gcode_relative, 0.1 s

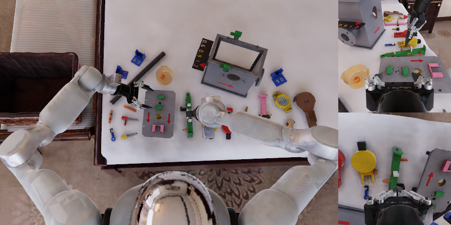R 443 -100 58, 31 17 -94, -12 98 14, 0. L 497 69 85, -4 -77 -64, -100 6 -1, 76. Camera 51 11 1278, 31 -1 -95, 0 -100 1

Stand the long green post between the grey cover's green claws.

T1 G91 G1 X0.5 Y0.7 Z0.3
T2 G91 G1 X-0.1 Y-0.6 Z0.4 A0.0 B0.0 C0.0 S77.6
